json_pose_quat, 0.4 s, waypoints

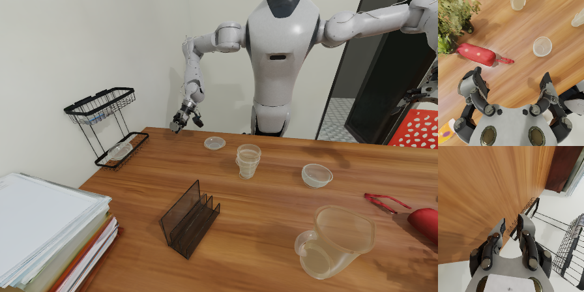R 299 -483 89, 73 -27 -63, 59 -20 78, 24. L 435 413 302, 52 -33 -79, -54 -84 0, 113. Camera 1023 -32 565, -78 -22 -58, -25 97 -4
{"right": {"position": [0.299, -0.483, 0.089], "rotation": [0.356, 0.737, 0.521, 0.244], "gripper": 0.024}, "left": {"position": [0.435, 0.413, 0.302], "rotation": [0.091, 0.907, -0.267, 0.313], "gripper": 0.113}}

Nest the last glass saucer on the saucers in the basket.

{"right": {"position": [0.229, -0.344, 0.071], "rotation": [0.314, 0.669, 0.611, 0.283]}, "left": {"gripper": 0.114}}
